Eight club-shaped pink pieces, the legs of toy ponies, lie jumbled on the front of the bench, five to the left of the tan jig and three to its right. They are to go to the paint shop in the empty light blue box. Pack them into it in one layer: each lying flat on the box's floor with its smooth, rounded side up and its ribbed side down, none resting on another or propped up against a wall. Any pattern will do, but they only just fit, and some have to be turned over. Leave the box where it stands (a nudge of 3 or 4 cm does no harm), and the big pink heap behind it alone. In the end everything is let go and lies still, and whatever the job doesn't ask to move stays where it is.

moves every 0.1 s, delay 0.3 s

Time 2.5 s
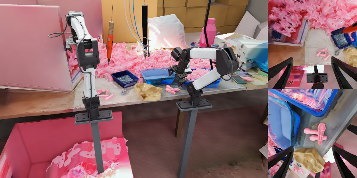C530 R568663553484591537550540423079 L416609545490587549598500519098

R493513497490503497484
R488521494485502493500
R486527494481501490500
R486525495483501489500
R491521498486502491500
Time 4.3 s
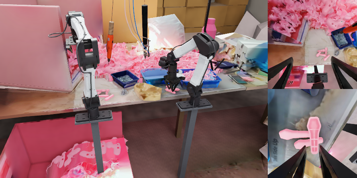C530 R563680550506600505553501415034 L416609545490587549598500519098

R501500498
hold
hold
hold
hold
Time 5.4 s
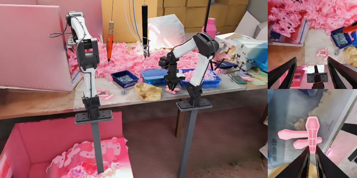C530 R564680550507600504552500415017 L419610545493588548599502511059

R502474512520499508490 L587516488503567518500
R486458516534487510490 L586519490504570517500
R471450518544475508490 L586522490504573515500
R442449511550460503490 L577523499502573510500
R425448508553454501490 L571525509498573505500
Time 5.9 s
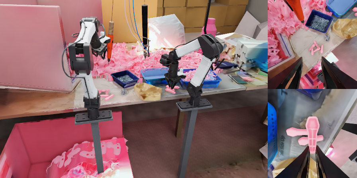C530 R562672552498598520554518418017 L455618540516590541573518434049

R413450502554452502490 L564525521495569498500
R410448499553453505490 L563520526496568491500
R416450499553454508490 L553511520498556487500
R421450498552454509490 L542506511498544486500
R432452499556455510490 L526498499499528489500
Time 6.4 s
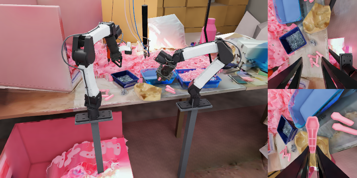C530 R533656546464573558585551489017 L482632545532594510494513401049

R436449497561455512490 L516493494500517491500
R446468495561459507490 L509492490499510494500
R452483492561461504490 L506493491498506495500
R463497494553469501490 L505493491497504496500
R471504495544475500490 L505494492497503496500
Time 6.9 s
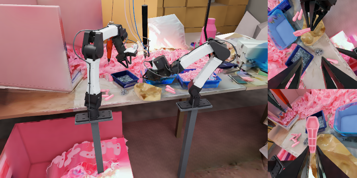C530 R511652544429541558571536561017 L492635551542591498462515409049

R480489497532482505490 L504495494498502497500
R486469499522489512490 L502498495
R490456500514494516490 L501499497
R494465500509497514490
R498476501506498510490
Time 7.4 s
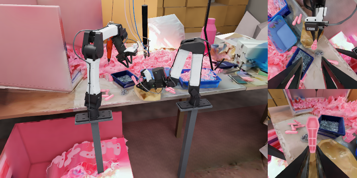C530 R503664543418531548550498586017 L493633549545589494459515410049

R499480501504498508490
R500484501503499507490
R499487501502500506490
R499489500501500505490
R499494500
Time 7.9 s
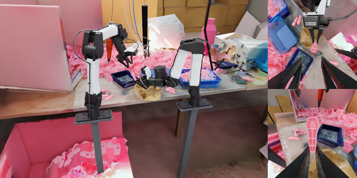C530 R502658543415521548548496588017 L493633548546589494459515410049

R500498500
hold
hold
hold
hold
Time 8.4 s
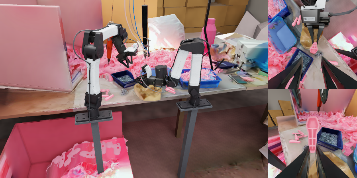C530 R501655543414516548548497588017 L493633548546589494459515410049

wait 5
L501504499499502501500
L503508499499504501500
L506514498497506502500
L507521498495506503500
L508526498493506504500
L507529498491505505500
L505525499492503504500
L504521499494502504500
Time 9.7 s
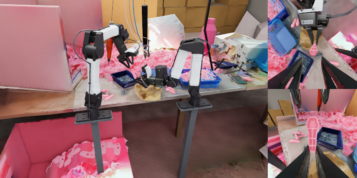C530 R501656543414517548548497588017 L495635547544589490454514412049

L501515499496501503500
L501513500496501502500
L499512501496501502500
L499511501497501502500
L499511501497500502500
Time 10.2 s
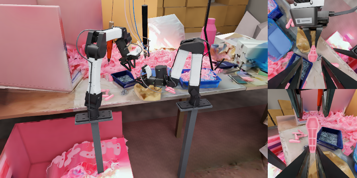C530 R501656543414517548548497588017 L497639546542589485451509413049

L499511501497500502500
L499510501497500502500
L499507501
L499503501
hold
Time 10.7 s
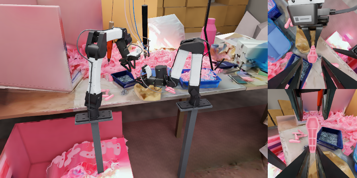C530 R501656543414517548548497588017 L497642546541590483451506413049

hold
L500499500500500500460
L500499500500500500460
L500499500500500500471
L500499500500500500476
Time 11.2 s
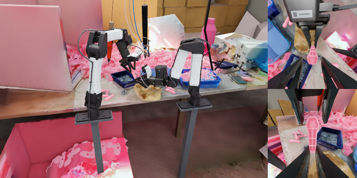C530 R501656543414517548548497588017 L497642546540590482450505413030

L500499500500500500476
L500499500500500500476
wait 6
R500500499500499500540
R500500499500499500540 L500499500500499500490
R500500500500500500538 L500500500497492502490
R500499501500501500509 L499500500494485504490
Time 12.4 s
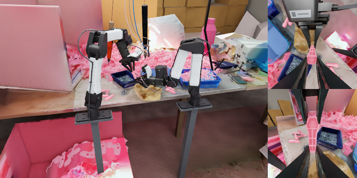C530 R502656543414517548548497587026 L497642546540590482450505413025

L499500500487469507490
L499500500481456510490
L499499500476443513490
L500499500473435515490
R500499500 L500500499471431517490
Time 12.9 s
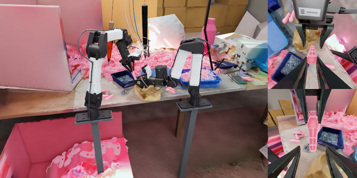C530 R501656543414517547547497588063 L496643546539590482470495405025

R500500500 L501501498469428518490
R499501501500500499500 L501501499469427518490
R499501502499500499500 L501501499469426518490
R496496503499500500500 L501500499469426518490
R492489504498500503500 L501500499469426518490
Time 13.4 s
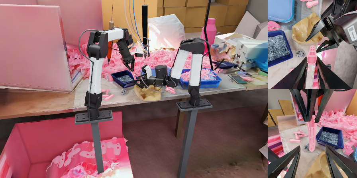C530 R501656543414517547548497588063 L496642546536592482548465419025

R490485505499501504500 L501500499469426518490
R491485505499501504500 L501500499469426518490
R494491504499501503500 L502500500469426518490
R496495503 L502500500469426518490
R497497502 L502500500471431516490
